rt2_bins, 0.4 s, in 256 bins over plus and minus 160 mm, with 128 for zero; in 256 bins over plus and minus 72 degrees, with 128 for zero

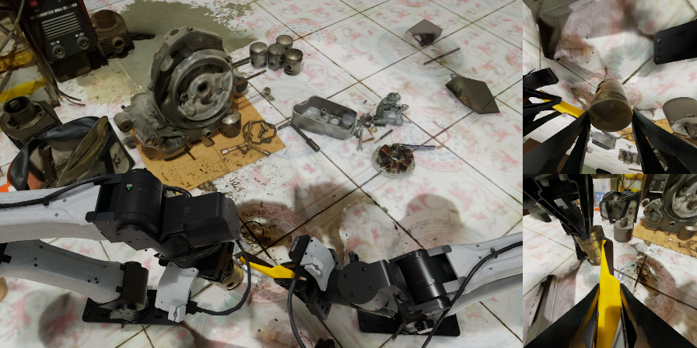R 28 -24 156, 32 83 -45, 93 -37 -2, 27. L 30 101 180, 9 -28 -95, 28 93 -25, 57. Camera -210 10 801, 58 2 -81, 4 -100 0

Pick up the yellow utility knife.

0 128 128 128 128 128 128 255 128 127 129 126 134 144 215
